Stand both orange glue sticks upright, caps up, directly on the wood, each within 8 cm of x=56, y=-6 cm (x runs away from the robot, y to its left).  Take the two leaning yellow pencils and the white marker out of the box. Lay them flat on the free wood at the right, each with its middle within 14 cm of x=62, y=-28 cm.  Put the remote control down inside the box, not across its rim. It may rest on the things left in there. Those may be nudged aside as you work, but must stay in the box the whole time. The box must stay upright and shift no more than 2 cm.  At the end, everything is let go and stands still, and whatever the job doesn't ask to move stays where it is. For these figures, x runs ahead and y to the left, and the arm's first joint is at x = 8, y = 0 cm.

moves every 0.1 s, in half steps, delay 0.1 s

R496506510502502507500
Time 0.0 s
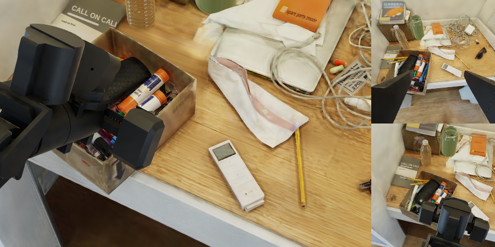C556 R481655371541562567585501447086

R494512519505504512500
R488528538507508525500
R480538552512510535500
R473552572513516549460
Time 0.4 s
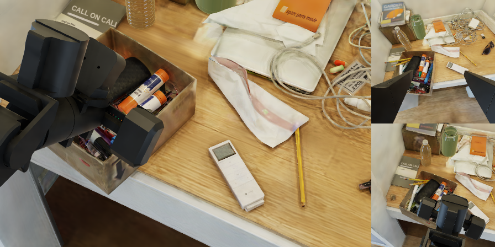C556 R480659376537564567582512444086

R471560584513522557460
R466564593511526563460
R463564593510528565469
R460566596505530566490
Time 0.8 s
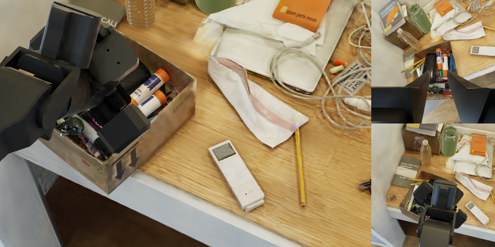C556 R473671393521571568560546434025

R453568598501532571500
R445562593498534568500
R436556587494534567500
R440544570492528554500
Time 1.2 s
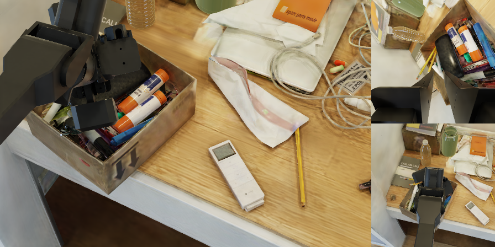C556 R463685412502576565516564425016

R447536557491522543500
R464524538493516529500
R476516524494512519500
R489508509498504509500
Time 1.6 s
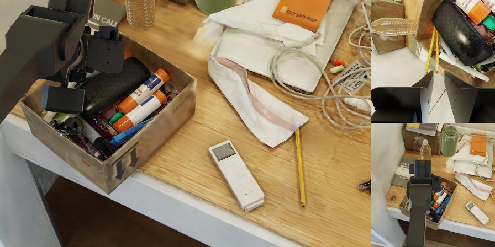C556 R453691422490579561488560421016

R497502503
hold
hold
hold
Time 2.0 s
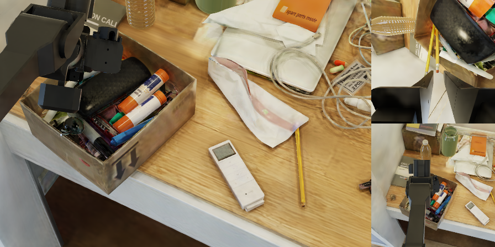C556 R452692422489579560486559420016

R495512512
R489526522
R488538532499500501500
R488542535
R495534527
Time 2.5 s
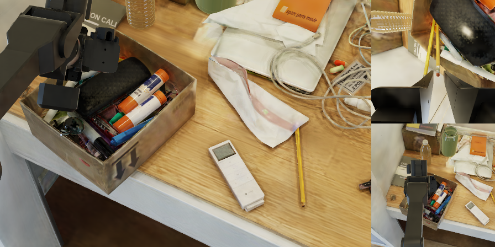C556 R450697427488579560486558420017

R497524519
R499510510
R502504504
R501500501500500500484
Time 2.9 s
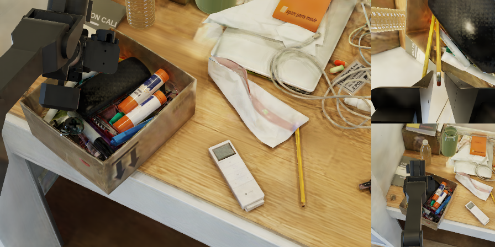C556 R449702430488579560486558420017

R500500500500500500484
R500500500500500500495
hold
hold
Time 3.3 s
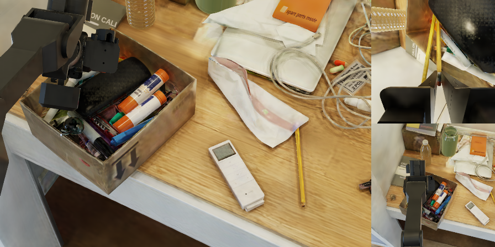C556 R449702430488579560486558420005

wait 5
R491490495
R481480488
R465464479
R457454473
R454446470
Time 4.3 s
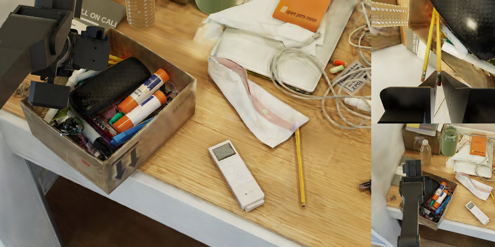C556 R445696427488579560486558420005

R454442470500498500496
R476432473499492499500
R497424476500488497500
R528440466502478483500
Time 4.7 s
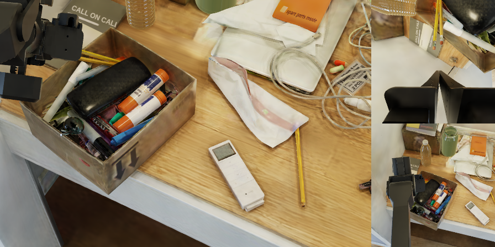C556 R438684422487580559489558419000

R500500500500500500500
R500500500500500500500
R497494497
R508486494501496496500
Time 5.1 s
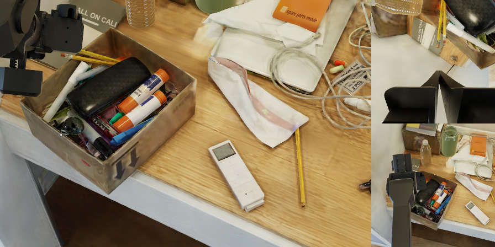C556 R439680420487580559494559419000

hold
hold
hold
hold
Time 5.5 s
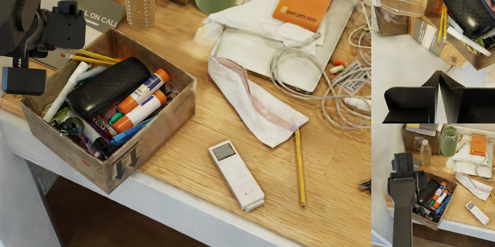C556 R440679420487580559495559419000

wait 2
R507508507500502503500
R516516512498506506500
R531532522495510509517
R540544530492514512517
R536542526492514509515
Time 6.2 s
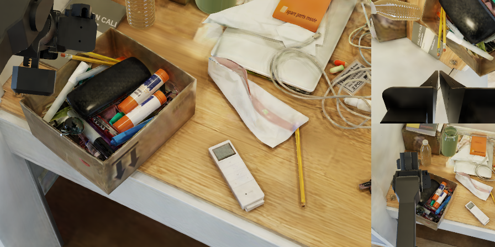C556 R444683423487581558489557418011

R524526521495510506500
R509510511
R503504503
hold
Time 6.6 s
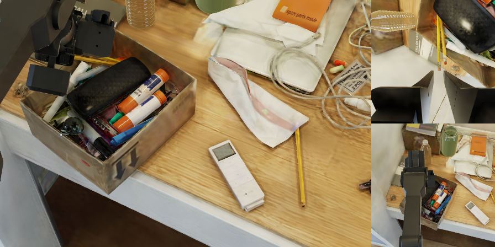C556 R449688426487582556482553417016

hold
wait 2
R498514509
R495524517500498500500
R493536526
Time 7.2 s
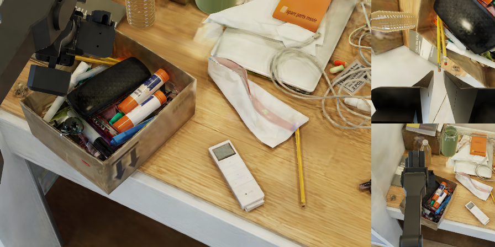C556 R449690427487582556482553417016

R493540529
R494530524
R498522517
R498508509
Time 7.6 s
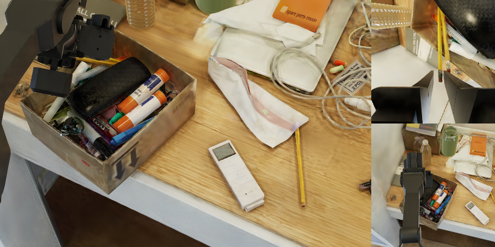C556 R447697432486582555483553417016

R500502503
R499498501501498501484
R500500500500500500484
R500498500501500499495
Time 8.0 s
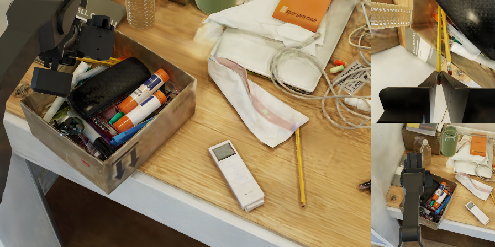C556 R447697432486582555483553417005

hold
hold
hold
hold
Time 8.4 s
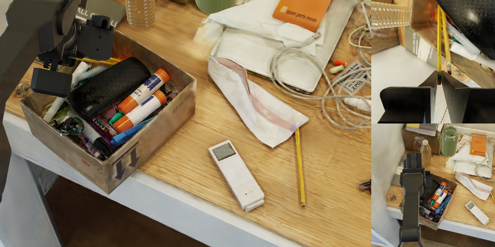C556 R447698432486582556483553417005

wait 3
R491488498499500504496
R481476494498500506496
R464458487
R449450482
R444446479
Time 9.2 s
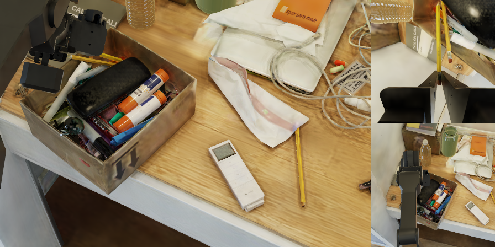C556 R442692431484582555482552417005

R446444479500498500496
R472442475501490496496
R493440475501482493496
R533460463503474479496
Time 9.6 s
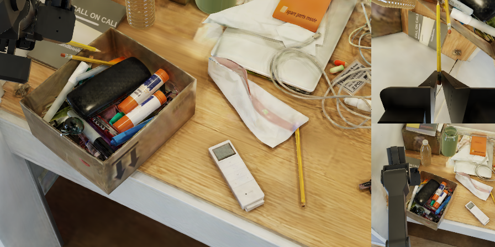C556 R434680427483582555486553416005

R558480453506470466496
R587504438507464453496
R603514429505460443496
R610518424501458439496
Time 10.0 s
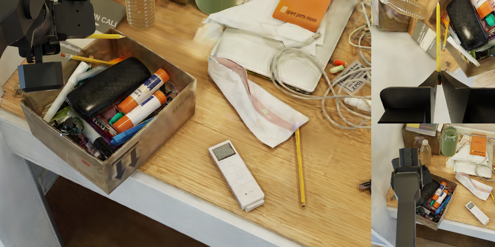C556 R447677416491583555518556419005

R609518426498458439496
R592514435494466449496
R578512446493472459496
R552510463493482472496
